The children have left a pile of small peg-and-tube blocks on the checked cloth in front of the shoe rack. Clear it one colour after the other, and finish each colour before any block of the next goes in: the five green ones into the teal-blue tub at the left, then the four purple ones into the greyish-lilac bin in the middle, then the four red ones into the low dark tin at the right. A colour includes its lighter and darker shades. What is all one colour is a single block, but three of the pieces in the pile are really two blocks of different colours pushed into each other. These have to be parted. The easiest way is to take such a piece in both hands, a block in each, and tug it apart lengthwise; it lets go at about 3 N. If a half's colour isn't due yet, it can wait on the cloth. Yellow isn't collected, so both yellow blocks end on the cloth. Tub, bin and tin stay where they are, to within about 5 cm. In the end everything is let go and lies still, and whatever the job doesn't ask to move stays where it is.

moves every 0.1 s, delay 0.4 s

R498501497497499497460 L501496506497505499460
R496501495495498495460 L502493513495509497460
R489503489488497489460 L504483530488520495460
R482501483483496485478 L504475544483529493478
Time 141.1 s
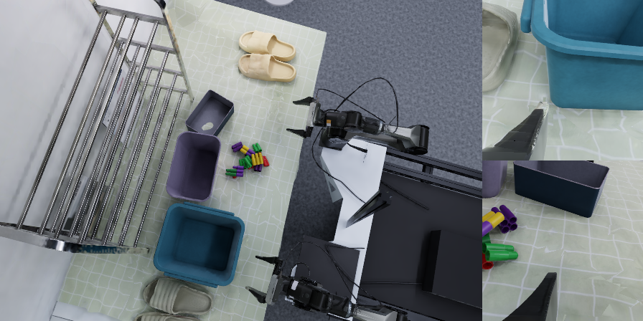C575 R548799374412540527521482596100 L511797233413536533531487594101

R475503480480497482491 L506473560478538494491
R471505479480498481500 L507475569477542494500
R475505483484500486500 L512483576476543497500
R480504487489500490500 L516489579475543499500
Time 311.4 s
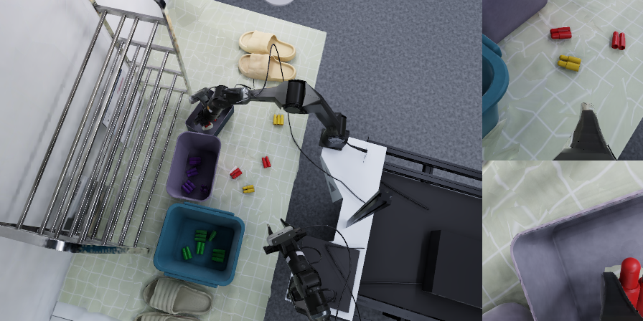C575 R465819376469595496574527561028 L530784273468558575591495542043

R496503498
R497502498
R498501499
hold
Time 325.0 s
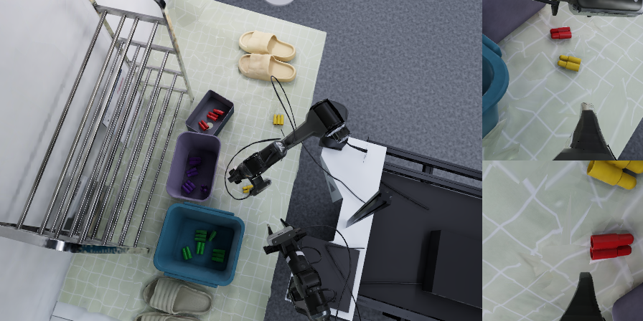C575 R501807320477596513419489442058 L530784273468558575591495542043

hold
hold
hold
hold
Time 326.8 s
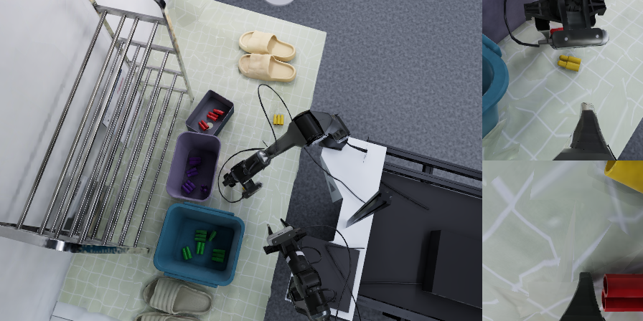C575 R497826322488597519419501441058 L530784273468558575591495542043

R501495500500499500460
R500487497500498500460
R500471496499498502490
R500455495498498504490
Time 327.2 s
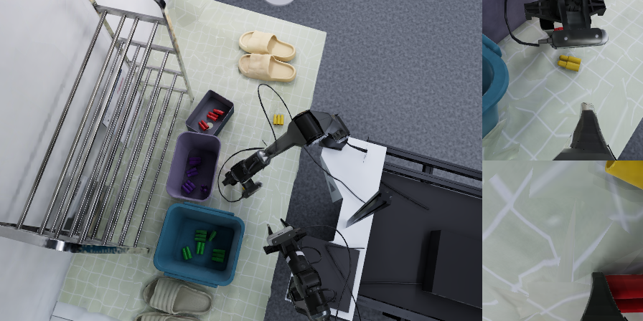C575 R497826323487597519419501441042 L530784273468558575591495542043

R499450493497498506490
R499454493497499506490
R500469493498499504490
R501481493499498502490
R501487493
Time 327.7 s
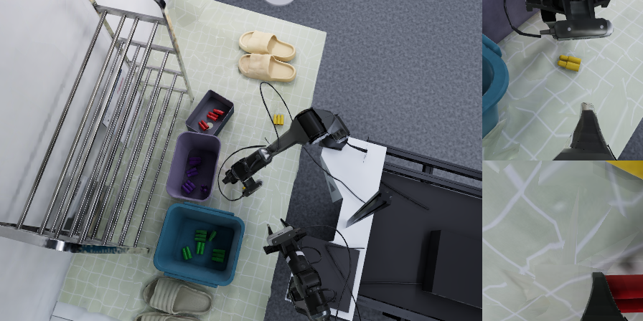C575 R497820323486597519419499441042 L530784273468558575591495542043

R500489493
R500489492
R499489492498498502490
R500491494
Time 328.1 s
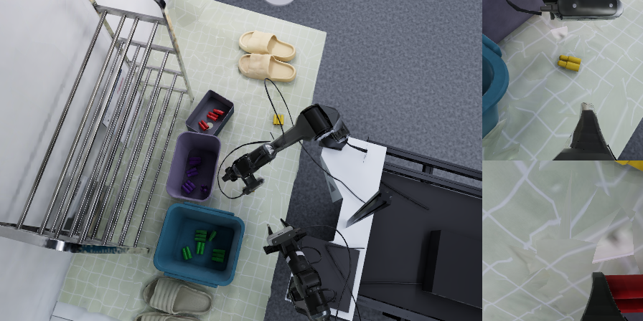C575 R497813324483597518419497442042 L530784273468558575591495542043

R500494496
R500498498
hold
hold
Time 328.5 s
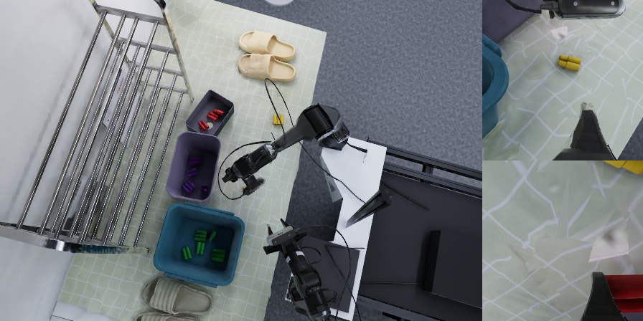C575 R497811322482597517420495441042 L530784273468558575591495542043

hold
R503497505499505500490
R505493510498510501490
R510487524494524502490
R514485537492535502490
R511485549490547503490
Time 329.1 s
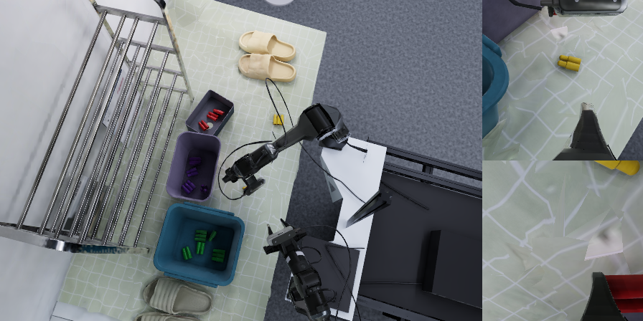C575 R497810322481597516420494440042 L530784273468558575591495542043

R507486554489554504490
R500489555488557505490
R494492555488558505490
R487494553487558506490
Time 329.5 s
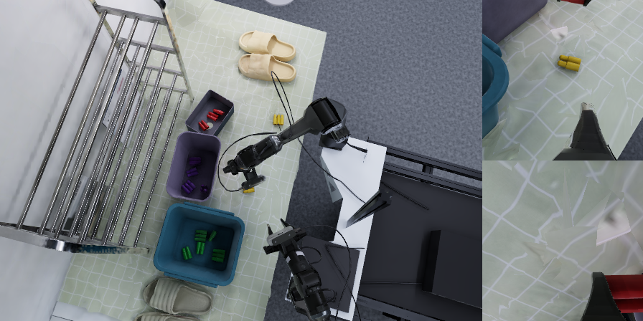C575 R499805328481597514408488462042 L530784273468558575591495542043

R481496553486558506490
R472495551485557508490
R467497551484557508490
R462504549483556508490
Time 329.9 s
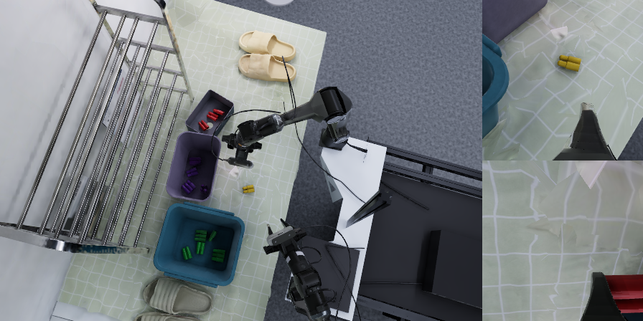C575 R498800345483598513405481523042 L530784273468558575591495542043

R459509548482556508490
R457518542482555506490
R457525537481554505490
R463536525482551501490
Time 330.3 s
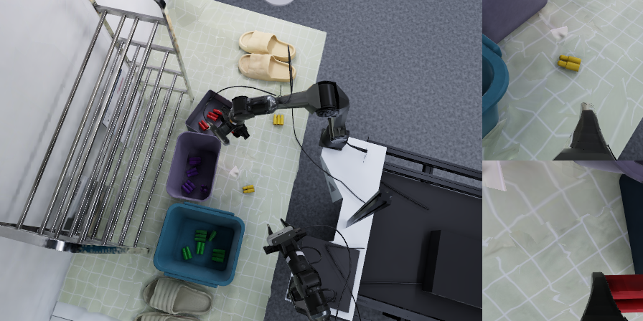C575 R490797362483598509440482578042 L530784273468558575591495542043

R468544516483548498490
R478546506487540495490
R485545500490532493490
R491533499494522495490
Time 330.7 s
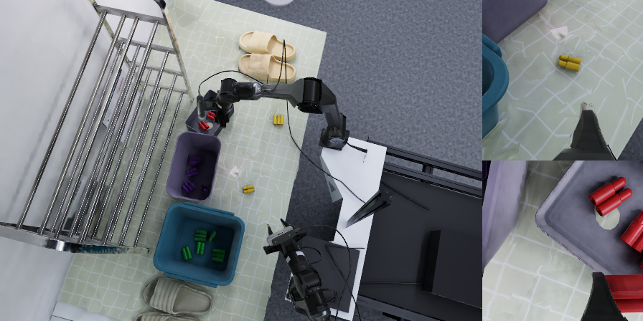C575 R478803375481598502496497600042 L530784273468558575591495542043

R494523499497514496490
R497512500499508498490
R497506500500504500490
R499505500
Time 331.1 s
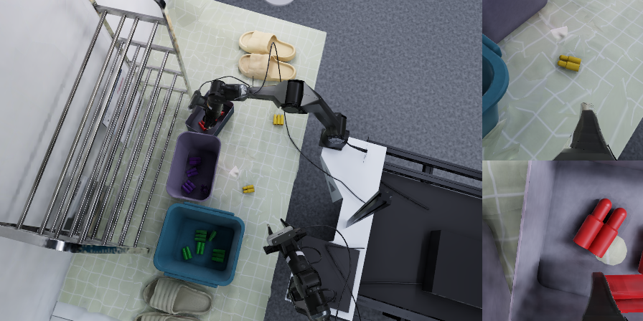C575 R472817376487599496538509592042 L530784273468558575591495542043

R499505501
R499504501
R499504501
R499504501
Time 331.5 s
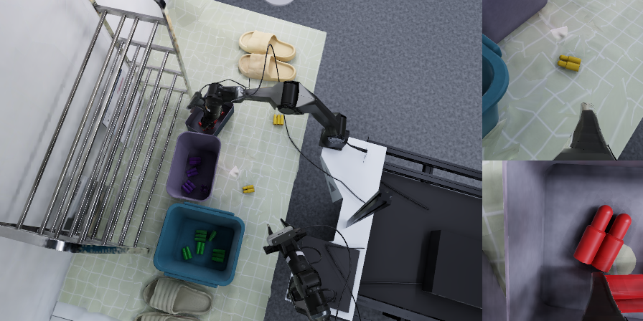C575 R471820376488599495546510588042 L530784273468558575591495542043

R499504501
R500504501
R501503501
R501502500
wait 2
